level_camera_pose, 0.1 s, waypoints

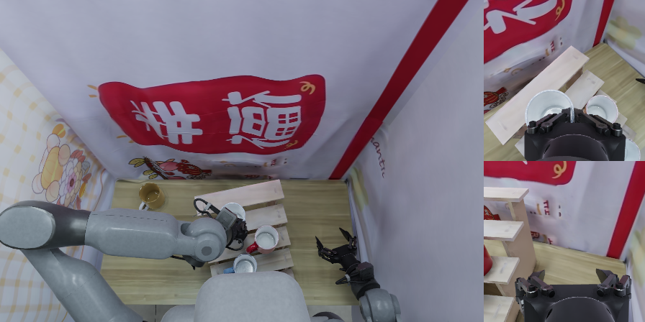R 288 1182 256, -26 57 78, 95 -1 33, 89. L -3 1033 260, 30 87 40, 80 0 -60, 7. Camera 1397, -1 91 41, 100 1 0
R572795314474557578595499533089 L499758315530587540580500440007

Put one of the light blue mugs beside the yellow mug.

L499758315530586541581500441000
